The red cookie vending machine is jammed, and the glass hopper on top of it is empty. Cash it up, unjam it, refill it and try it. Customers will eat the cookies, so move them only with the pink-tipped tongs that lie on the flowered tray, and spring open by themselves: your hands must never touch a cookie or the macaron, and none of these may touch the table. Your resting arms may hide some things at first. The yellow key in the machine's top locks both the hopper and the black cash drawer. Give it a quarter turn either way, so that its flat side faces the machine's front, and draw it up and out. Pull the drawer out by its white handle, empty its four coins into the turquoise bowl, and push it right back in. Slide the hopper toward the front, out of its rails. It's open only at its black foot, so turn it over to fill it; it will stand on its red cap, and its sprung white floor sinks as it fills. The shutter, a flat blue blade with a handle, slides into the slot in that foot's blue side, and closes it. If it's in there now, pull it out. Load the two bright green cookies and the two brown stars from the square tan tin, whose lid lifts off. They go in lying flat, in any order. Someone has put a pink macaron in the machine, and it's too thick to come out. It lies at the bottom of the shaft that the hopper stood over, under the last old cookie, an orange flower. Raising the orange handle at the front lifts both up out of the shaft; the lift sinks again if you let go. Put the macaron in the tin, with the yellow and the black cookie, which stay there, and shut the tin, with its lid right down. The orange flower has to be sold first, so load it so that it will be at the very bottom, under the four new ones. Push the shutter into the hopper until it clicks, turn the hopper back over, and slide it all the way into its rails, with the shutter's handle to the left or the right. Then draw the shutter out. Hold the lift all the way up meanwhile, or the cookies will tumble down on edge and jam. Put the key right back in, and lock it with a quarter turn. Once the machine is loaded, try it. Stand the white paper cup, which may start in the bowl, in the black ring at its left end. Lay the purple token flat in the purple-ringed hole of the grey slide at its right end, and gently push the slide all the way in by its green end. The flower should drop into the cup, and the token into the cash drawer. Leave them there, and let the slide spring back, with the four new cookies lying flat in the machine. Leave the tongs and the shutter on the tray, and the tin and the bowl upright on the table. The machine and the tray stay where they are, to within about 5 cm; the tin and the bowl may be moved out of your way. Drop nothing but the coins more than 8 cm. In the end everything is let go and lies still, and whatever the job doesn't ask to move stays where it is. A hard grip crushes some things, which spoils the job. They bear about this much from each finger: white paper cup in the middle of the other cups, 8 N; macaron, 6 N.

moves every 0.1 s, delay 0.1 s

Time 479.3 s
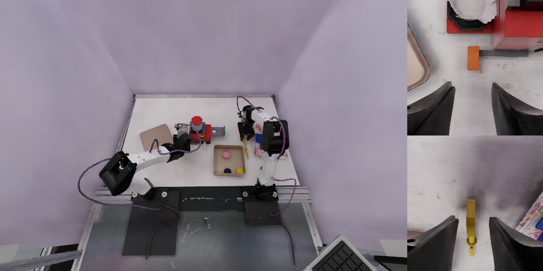C559 R571733381499600506600501508035 L471716368499563578600501500045

R498506497499499500488
R498506496499499500491
R499506496
R500504497
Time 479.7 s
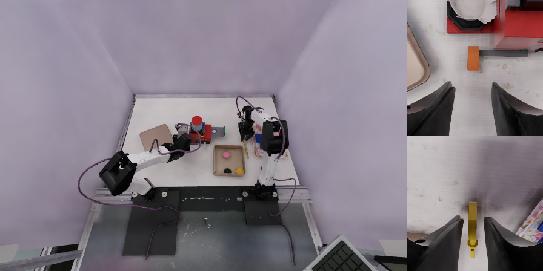C559 R570734380499600505600501508024 L471716368499563578600501500045

hold
R500500501501500501488
R500500501500500501488
R500500500500500501491
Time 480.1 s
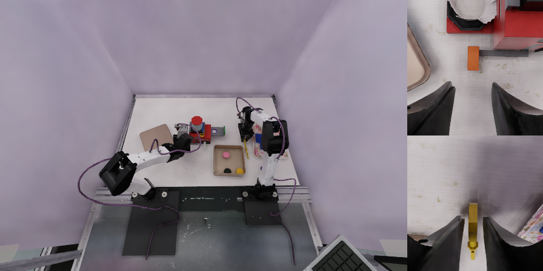C559 R570735380499600505600501508013 L471716368499563578600501500045

hold
hold
hold
R501499500500500500488
R501499500500500500488
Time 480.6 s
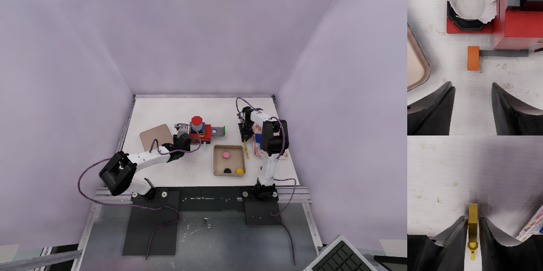C559 R570735380499600505600501508008 L471716368499563578600501500045

R501499500500500500493
R501499500500500500493
R501499500500500500493
R501494499
R501489498
R500481497
R500474496499500500493
R500469498
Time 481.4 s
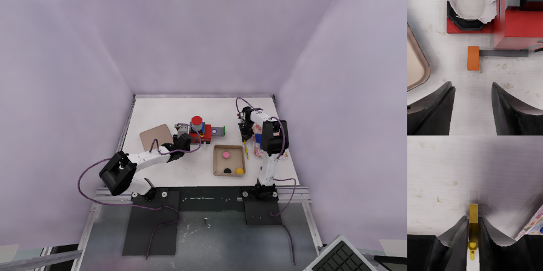C559 R571735379499600503600501508008 L471716368499563578600501500045

R500464502
R500468504503500500493
R500471503504500500493
R500476503504500500493
